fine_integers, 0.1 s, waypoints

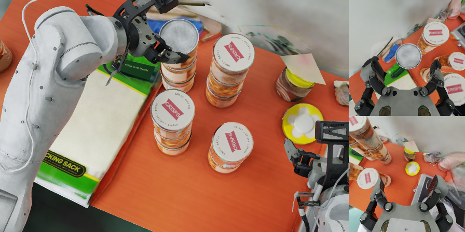R 456 -228 226, 81 16 -56, 19 -98 -1, 120. L 598 103 272, 56 -54 -63, -70 -71 -1, 120. Camera 193 1 1051, 29 7 -95, 22 -98 0
45599,-22815,22558,-26793,-2425,-14204,12020,59836,10306,27177,23848,-9850,11425,12020

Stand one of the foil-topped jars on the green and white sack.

45599,-22815,22558,-26793,-2425,-14204,12020,60727,8887,21942,23852,-9814,11240,12020
